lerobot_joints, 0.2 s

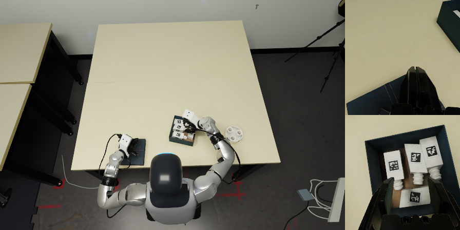R joints -73 -54 46 17 38 45 54, 360 -100 109, 26 55 -79, 90 -44 -1, 44. L joints -3 58 16 -27 -49 40 -23, 298 176 104, 74 -51 -44, -56 -83 1, 0. Camera -108 -12 1171, 46 -1 -89, -4 -100 -1
{"right_j1.pos": -73.4, "right_j2.pos": -54.0, "right_j3.pos": 46.2, "right_j4.pos": 16.6, "right_j5.pos": 37.7, "right_j6.pos": 45.3, "right_j7.pos": 54.1, "right_grip.pos": 54, "left_j1.pos": -2.8, "left_j2.pos": 58.0, "left_j3.pos": 16.1, "left_j4.pos": -27.0, "left_j5.pos": -49.2, "left_j6.pos": 40.2, "left_j7.pos": -23.4, "left_grip.pos": 0}

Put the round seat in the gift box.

{"right_j1.pos": -65.5, "right_j2.pos": -62.6, "right_j3.pos": 37.1, "right_j4.pos": 11.7, "right_j5.pos": 45.9, "right_j6.pos": 51.2, "right_j7.pos": 46.4, "right_grip.pos": 43, "left_j1.pos": -2.8, "left_j2.pos": 58.0, "left_j3.pos": 16.1, "left_j4.pos": -27.0, "left_j5.pos": -49.2, "left_j6.pos": 40.2, "left_j7.pos": -23.4, "left_grip.pos": 0}
